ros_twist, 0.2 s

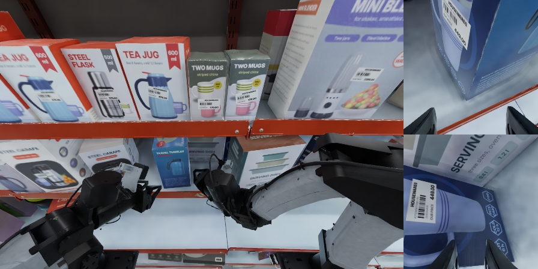R 255 31 415, 79 50 -35, -7 -51 -86, 24. L 203 192 418, 74 -40 -54, -39 -91 14, 57. Camera -76 12 883, 77 1 -64, 1 -100 -1

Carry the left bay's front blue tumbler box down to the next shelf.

right_twist: {linear: {x: -0.007, y: -0.010, z: 0.031}, angular: {x: 0.27, y: -0.08, z: -0.28}}
right_gripper: {position: 0.038}
left_twist: {linear: {x: 0.017, y: 0.012, z: 0.045}, angular: {x: -0.58, y: 0.06, z: 0.42}}
left_gripper: {position: 0.036}
